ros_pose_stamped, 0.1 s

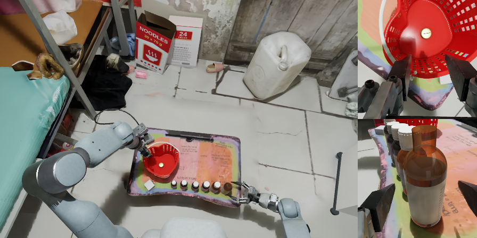R 336 -244 75, 32 88 -34, 94 -34 0, 75. L 452 206 216, 9 -28 -96, -77 -63 12, 39. Camera 57 42 1304, 49 2 -87, 8 -100 2
right_pose: {position: {x: 0.3360, y: -0.2441, z: 0.0749}, orientation: {x: -0.670, y: -0.470, z: -0.470, w: 0.330}}
right_gripper: {position: 0.0746}
left_pose: {position: {x: 0.4518, y: 0.2055, z: 0.2163}, orientation: {x: 0.897, y: -0.415, z: 0.100, w: 0.111}}
left_gripper: {position: 0.0392}

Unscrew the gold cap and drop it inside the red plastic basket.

right_pose: {position: {x: 0.3321, y: -0.2546, z: 0.0789}, orientation: {x: -0.671, y: -0.469, z: -0.469, w: 0.330}}
right_gripper: {position: 0.0751}
left_pose: {position: {x: 0.4516, y: 0.2053, z: 0.2161}, orientation: {x: 0.897, y: -0.415, z: 0.101, w: 0.111}}
left_gripper: {position: 0.0399}
